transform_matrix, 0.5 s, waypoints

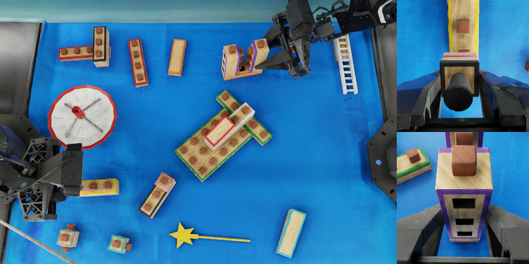R 240 -125 51, -19 84 -51, 98 21 -2, 31. L -63 279 72, 2 -25 -97, -100 -7 -1, 30. Camera -174 -5 791, 30 2 -95, 2 -100 -2
right matrix: -0.090 0.979 -0.185 0.240 0.500 0.205 0.841 -0.125 0.861 -0.017 -0.508 0.051; gripper: 0.031
left matrix: 0.062 -0.998 0.024 -0.063 -0.965 -0.066 -0.254 0.279 0.255 -0.007 -0.967 0.072; gripper: 0.030

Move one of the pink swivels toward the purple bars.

right matrix: -0.090 0.978 -0.187 0.240 0.501 0.207 0.840 -0.125 0.861 -0.018 -0.509 0.051; gripper: 0.000
left matrix: 0.074 -0.997 0.015 -0.065 -0.962 -0.076 -0.262 0.276 0.263 0.005 -0.965 0.067; gripper: 0.000
